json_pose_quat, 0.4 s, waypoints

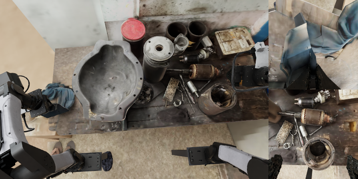R 279 -350 317, 46 3 -89, 1 -100 -3, 94. L 249 418 137, 13 -14 -98, 94 33 8, 9. Camera 47 54 872, 33 -2 -94, -5 -100 1
{"right": {"position": [0.279, -0.350, 0.317], "rotation": [0.015, -0.971, -0.002, -0.238], "gripper": 0.094}, "left": {"position": [0.249, 0.418, 0.137], "rotation": [0.094, 0.581, 0.809, -0.017], "gripper": 0.009}}

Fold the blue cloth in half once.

{"left": {"position": [0.304, 0.422, 0.138], "rotation": [0.058, 0.528, 0.846, -0.036], "gripper": 0.000}}
